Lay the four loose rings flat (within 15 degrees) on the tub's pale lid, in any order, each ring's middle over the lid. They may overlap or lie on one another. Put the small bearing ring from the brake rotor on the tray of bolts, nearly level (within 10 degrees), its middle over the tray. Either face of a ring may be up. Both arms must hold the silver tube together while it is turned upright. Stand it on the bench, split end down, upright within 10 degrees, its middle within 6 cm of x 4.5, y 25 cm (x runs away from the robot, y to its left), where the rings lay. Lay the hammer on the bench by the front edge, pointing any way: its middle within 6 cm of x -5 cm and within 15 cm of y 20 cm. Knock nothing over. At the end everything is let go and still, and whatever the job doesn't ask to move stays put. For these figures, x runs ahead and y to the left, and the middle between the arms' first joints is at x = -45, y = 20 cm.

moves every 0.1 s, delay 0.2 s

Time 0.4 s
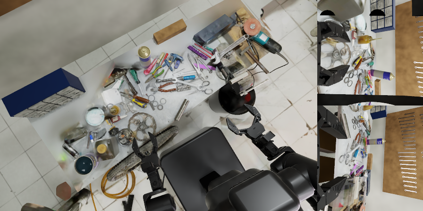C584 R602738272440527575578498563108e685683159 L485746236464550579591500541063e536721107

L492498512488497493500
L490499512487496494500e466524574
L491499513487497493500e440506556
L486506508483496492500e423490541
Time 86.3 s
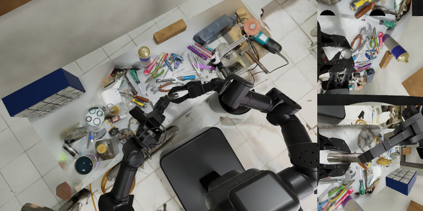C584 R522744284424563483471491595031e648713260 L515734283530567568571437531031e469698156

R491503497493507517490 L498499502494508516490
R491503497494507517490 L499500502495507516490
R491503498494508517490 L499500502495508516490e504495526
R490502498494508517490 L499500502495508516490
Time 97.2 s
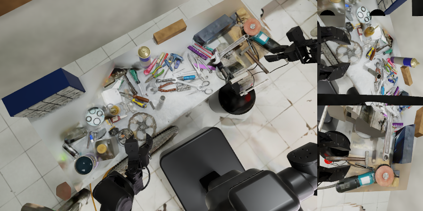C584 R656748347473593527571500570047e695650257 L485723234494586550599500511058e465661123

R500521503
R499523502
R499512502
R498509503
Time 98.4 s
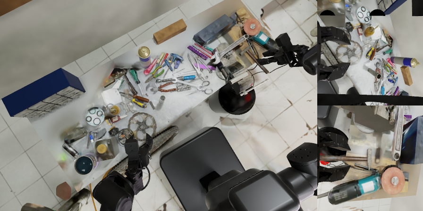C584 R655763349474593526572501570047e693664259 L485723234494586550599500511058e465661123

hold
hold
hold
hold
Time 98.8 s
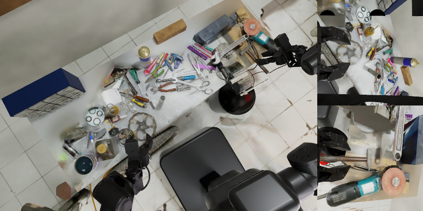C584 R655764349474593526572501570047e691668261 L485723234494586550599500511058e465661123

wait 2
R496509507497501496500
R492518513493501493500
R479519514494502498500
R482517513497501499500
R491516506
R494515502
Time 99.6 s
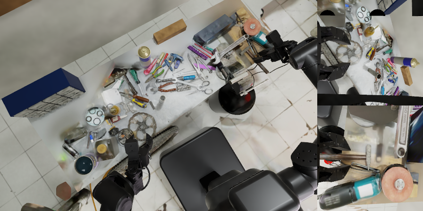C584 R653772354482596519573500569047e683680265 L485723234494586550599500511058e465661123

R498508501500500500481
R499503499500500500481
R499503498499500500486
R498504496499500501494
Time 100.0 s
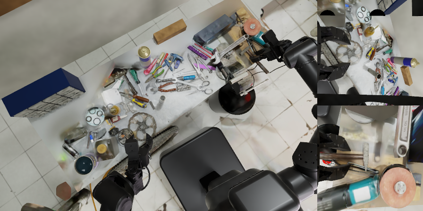C584 R652774355483596520573499568034e680683267 L485723234494586550599500511058e465661123

R498504496
R498504495
R498504495
R498504496498500500478
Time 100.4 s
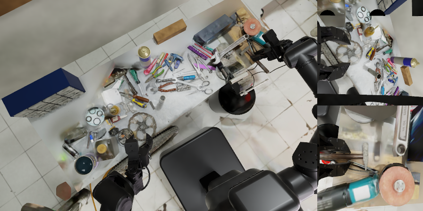C584 R652774355482596520573499568030e680683267 L485723234494586550599500511058e465661123

R498504496498500500478
R499505496499499500483
R500504496499499499487
R500504496499500499487
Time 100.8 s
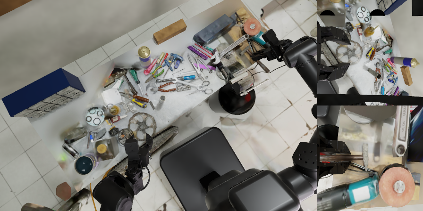C584 R652774355481596519573500568021e680683267 L485723234494586550599500511058e465661123

R500504496499500499487
R500504496
R500504496
R500494496
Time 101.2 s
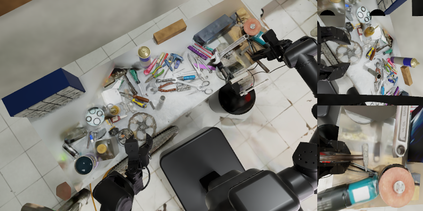C584 R652774355482597519573500568021e680682267 L485723234494586550599500511058e465661123

R500484496
R498468495
R495456494
R495450494
R497449494
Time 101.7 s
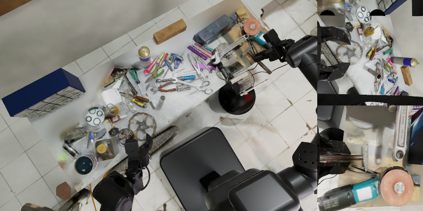C584 R651765351483597517573501568021e683678266 L485723234494586550599500511058e465661123

R498447500
R498446504
R498445507503500501490
R498445506
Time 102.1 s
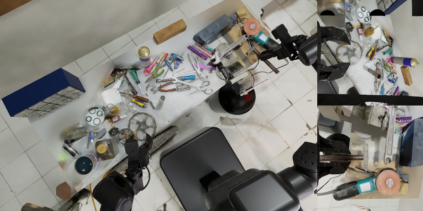C584 R651747347483597517573501568021e687670265 L485723234494586550599500511058e465661123

R498465506
R497485505
R499497501
R499497501
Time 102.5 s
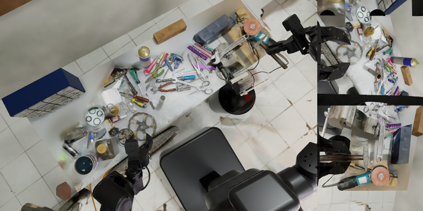C584 R651733349483597518573500568021e687666266 L485723234494586550599500511058e465661123

R499497502
R499496503
R499496502
R499496502
R488488496501496501490
R477479490501492501490
R469481489501490500490
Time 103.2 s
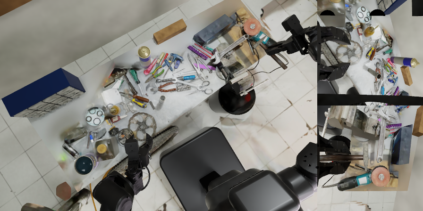C584 R649733347482597517572501569021e686666266 L485723234494586550599500511058e465661123

R468487491502491500490
R465492490501491501490
R465494490501492501490
R465495491501492500490
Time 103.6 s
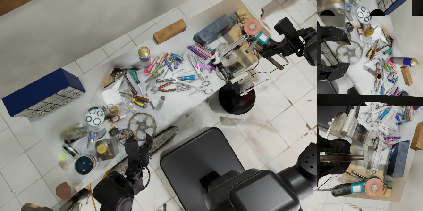C584 R637729342480597515562501578021e685666268 L485723234494586550599500511058e465661123

R465495491501492501490
R465494492502492501490
R464495490501493501490
R464495490501492501490
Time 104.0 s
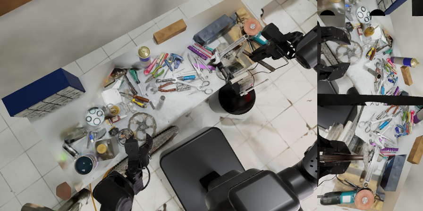C584 R623729337478597513554501584021e681665271 L485723234494586550599500511058e465661123

R465494492502492501490
R465495491501492500490
R464495489500492500490
R465495490501492501490
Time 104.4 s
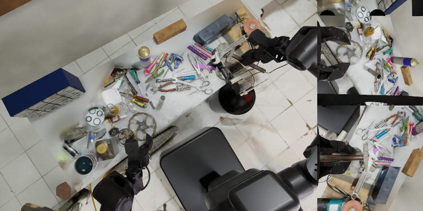C584 R608729330477597509543501590021e676664275 L485723234494586550599500511058e465661123

R466496489501492501490
R466497486501491501490
R465497485501491501490
R467498484501491501490
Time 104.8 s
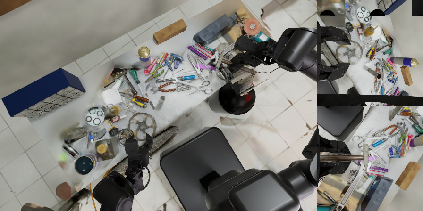C584 R596729326476597507533501594021e670663278 L485723234494586550599500511058e465661123

R468499482501490501490
R469499481501489501490e487491506
R468500481501489501490e487488506
R471499481501489500490
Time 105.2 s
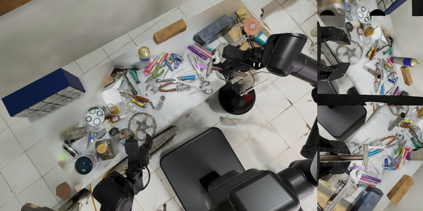C584 R584730317475597504520501598021e664663281 L485723234494586550599500511058e465661123

R471500479501489500490
R471501477501488501490
R472501476501488501490
R474502475501488501490e488490504
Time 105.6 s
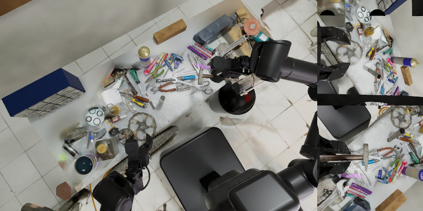C584 R573732308475597500505501600021e658661283 L485723234494586550599500511058e465661123

R474502475501487501490e488488504
R477502476501488500490
R475502476501488501490
R474503474500487501490
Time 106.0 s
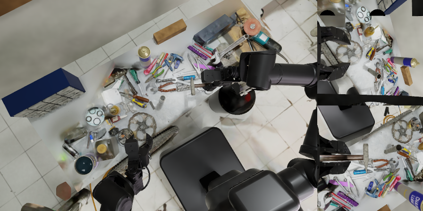C584 R564734298475597496488501599021e653659284 L485723234494586550599500511058e465661123

R475503474500488501490
R475505475501488501490
R475507475501488501490e479493503
R476511475500489500490e478495502
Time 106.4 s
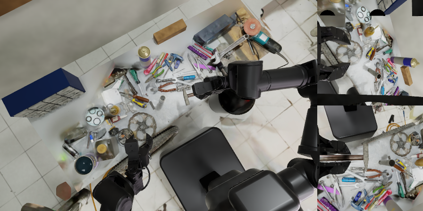C584 R555736287476597492471501596021e645659286 L485723234494586550599500511058e465661123

R477513479500490500490
R478517482501492501490
R480522481500493501490
R482526484500494500490
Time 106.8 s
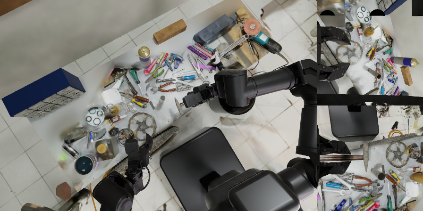C584 R546743278477597489458500591021e637660286 L485723234494586550599500511058e465661123

R484528488500496500490
R485530490500497500490
R486530491500497501490
R491517494
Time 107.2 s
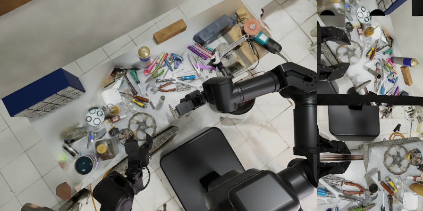C584 R540754272478597488452500588021e630665286 L485723234494586550599500511058e465661123

R494516495
R492517498
R494520496500499500490
R495510498
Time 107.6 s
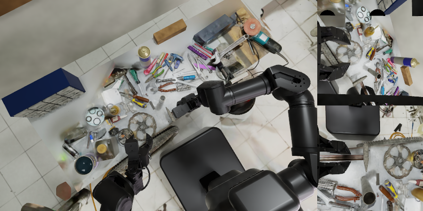C584 R537763270478597487451500587021e627670285 L485723234494586550599500511058e465661123

R496507499
R496508500
R498510500
R498507500
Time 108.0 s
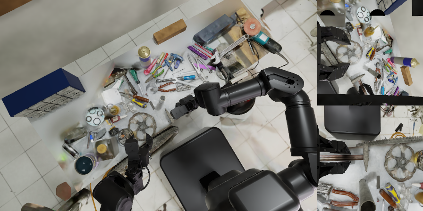C584 R536768269478597487450500587021e625673284 L485723234494586550599500511058e465661123

R497505501
R496505501
R497505500
R497505500
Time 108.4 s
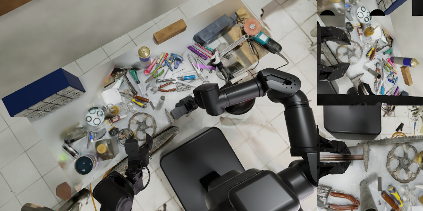C584 R536772269478597487450500587021e625675283 L485723234494586550599500511058e465661123

R497502500
R497499500
R498499500
R498499500
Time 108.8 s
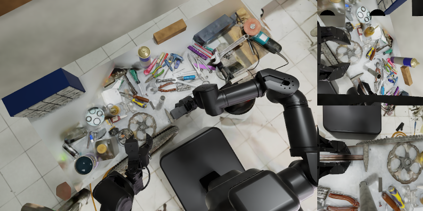C584 R536773269478597487450500587021e625676283 L485723234494586550599500511058e465661123

R498499500
R498499500
R498499500
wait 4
R500499501500500500520
R500499501500500500520
R503488502500500500517
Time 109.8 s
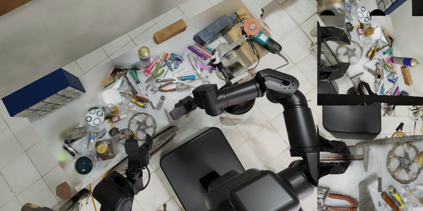C584 R536773269478597487450500587023e625675283 L485723234494586550599500511058e465661123

R508478503499500499507
R510467504
R511462504
R511460503
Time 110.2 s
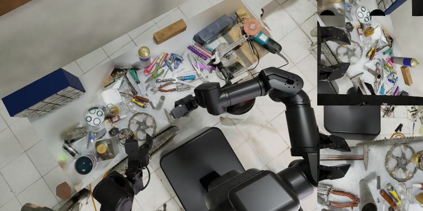C584 R537765270478597486450501587040e627671284 L485723234494586550599500511058e465661123

R511460503
R507476502
R503493501e505501500
R504502499e503506500
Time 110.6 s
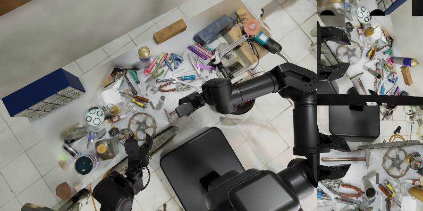C584 R540750271477596487450500587040e631665286 L485723234494586550599500511058e465661123

R504503498
R504502499
R503502499
R503502500
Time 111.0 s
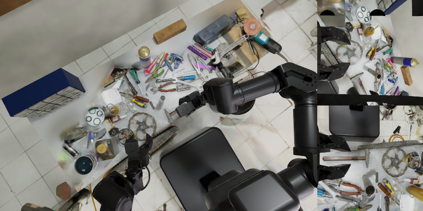C584 R540750271477596486450500586040e631665286 L485723234494586550599500511058e465661123

R503502499
R503502499
R503502500
R503503500
R503503499
R503503499
R503503499
R503502499
R503502499
R503502499
R503502499
R503502499
R503502499
R503502499
R502502500
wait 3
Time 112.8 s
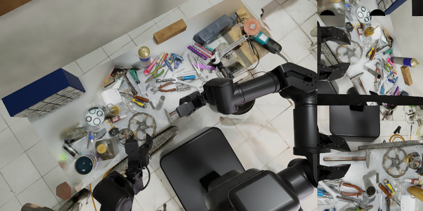C584 R541751271478597486450501587040e632665286 L485723234494586550599500511058e465661123

hold
hold
hold
hold
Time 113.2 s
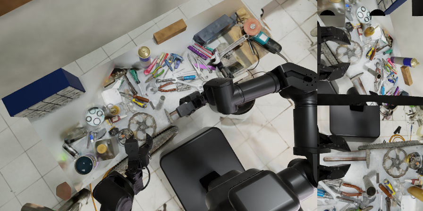C584 R541751271478597486450501587040e632665286 L485723234494586550599500511058e465661123

hold
hold
hold
hold
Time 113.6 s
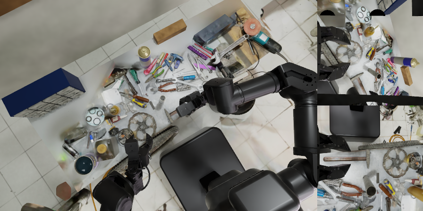C584 R541751271478597486450501587040e632665286 L485723234494586550599500511058e465661123

hold
hold
hold
hold
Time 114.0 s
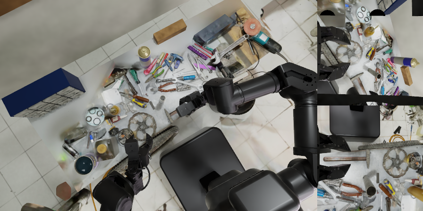C584 R541751271478597486450501587040e632665286 L485723234494586550599500511058e465661123

done
